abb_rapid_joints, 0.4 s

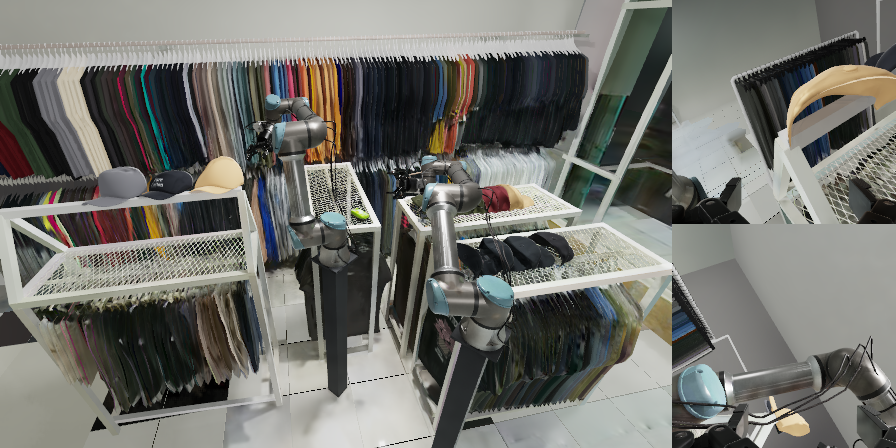R joints 124 -26 29 26 -37 -88, 295 262 309, -88 37 30, 42 31 85, 88. L joints 150 -72 66 -24 -60 32, -48 805 402, -81 -39 -43, -32 92 -24, 88. Camera -915 -466 945, 64 56 -53, 65 -76 -2
T_ROB_R: MoveAbsJ [123.7,-25.5,29.1,25.9,-37.4,-87.6], vmax, fine, tool0;
T_ROB_R: g_MoveTo 87.6;
T_ROB_L: MoveAbsJ [150.3,-71.9,66.2,-24.2,-59.7,32.0], vmax, fine, tool0;
T_ROB_L: g_MoveTo 87.6;

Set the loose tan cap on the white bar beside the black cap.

T_ROB_L: MoveAbsJ [150.1,-71.4,65.4,-23.8,-59.9,31.8], vmax, fine, tool0;
